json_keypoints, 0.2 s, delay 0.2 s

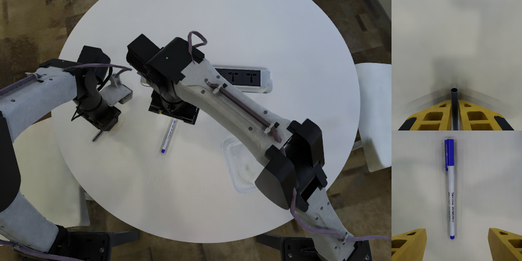R 324 56 96, 6 6 -100, -27 -96 -7, 53. L 323 251 13, -4 0 -100, -57 -82 2, 4. Camera 71 -8 725, 31 2 -95, 3 -100 -1
{"right": {"points": [316.7, 48.3, 216.1, 333.5, 90.9, 99.2, 313.8, 20.3, 93.8]}, "left": {"points": [327.8, 250.7, 132.5, 316.4, 241.2, 12.8, 330.3, 261.3, 12.4]}}

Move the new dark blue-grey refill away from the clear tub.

{"right": {"points": [315.2, 52.8, 215.3, 332.0, 96.6, 98.9, 312.2, 26.2, 92.7]}, "left": {"points": [328.1, 253.6, 136.5, 319.5, 245.9, 16.6, 330.9, 262.3, 16.4]}}
